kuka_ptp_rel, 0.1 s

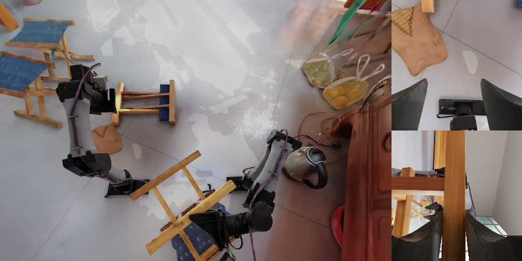R joints 147 60 50 13 50 -101, -168 -22 384, -12 99 4, -13 -6 99, 27. L joints 10 88 110 -86 4 7, 287 355 295, 44 1 -90, 4 -100 0, 67. Camera -182 -21 990, 46 -3 -89, -3 -100 1

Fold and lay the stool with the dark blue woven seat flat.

R: GRIP(20.7)
L: PTP_REL {A1 -0.06, A2 -0.03, A3 0.01, A4 0.10, A5 -0.04, A6 -0.04}
L: GRIP(68.1)
